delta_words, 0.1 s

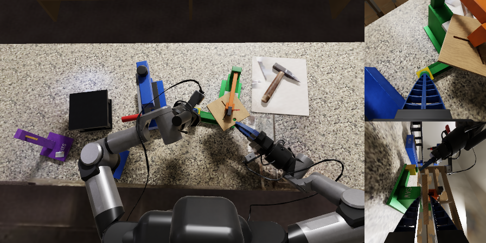R 192 977 272, -77 0 64, 1 -100 1, 26. L 12 993 342, 35 82 45, 79 0 -61, 0. Camera 1083, -4 96 28, 100 4 0

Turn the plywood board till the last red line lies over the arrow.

R right 4 away 8 tipaway 1 ccw 4 open 1 L right 0
